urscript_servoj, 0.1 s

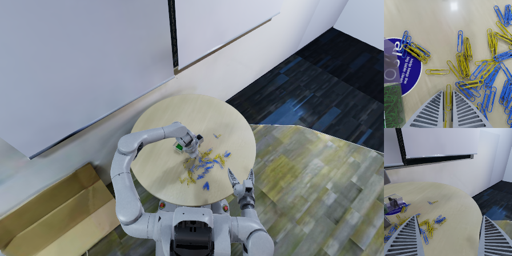R joints -142 5 8 -166 4 -23 8, 363 -256 165, 94 1 -34, 0 -100 -1, 119. L joints -19 27 103 -88 -122 59 32, 513 2 17, 16 -16 -97, -71 -71 0, 15. Camera -142 0 1317, 56 2 -83, 4 -100 0
servoj([-2.4815, 0.0881, 0.1388, -2.9000, 0.0760, -0.4094, 0.1339]) # right
rq_move(2) # right
servoj([-0.3371, 0.4723, 1.7986, -1.5432, -2.1290, 1.0266, 0.5618]) # left
rq_move(223) # left

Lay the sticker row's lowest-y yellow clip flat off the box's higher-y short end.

servoj([-0.3368, 0.4717, 1.7981, -1.5423, -2.1368, 1.0256, 0.5708]) # left
